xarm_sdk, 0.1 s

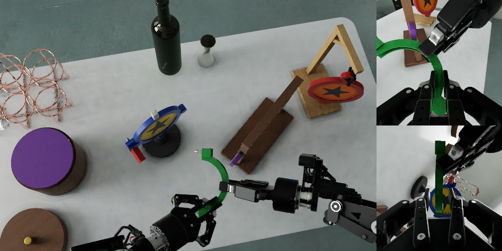R 314 -73 126, 33 89 -32, -21 40 89, 35. L 276 -39 114, 40 -82 -42, -90 -44 2, 16. Camera 202 34 1011, 29 -4 -96, -14 -99 0
right.set_servo_cartesian([314.3, -73.4, 126.4, 109.5, 18.6, 165.8])
right.set_gripper_position(343)
left.set_servo_cartesian([276.1, -39.3, 113.9, 177.5, -65.1, -61.4])
left.set_gripper_position(151)

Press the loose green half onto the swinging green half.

right.set_servo_cartesian([314.0, -73.4, 126.3, 109.6, 18.5, 165.8])
right.set_gripper_position(309)
left.set_servo_cartesian([276.0, -38.6, 113.1, 177.6, -64.7, -61.4])
left.set_gripper_position(2)
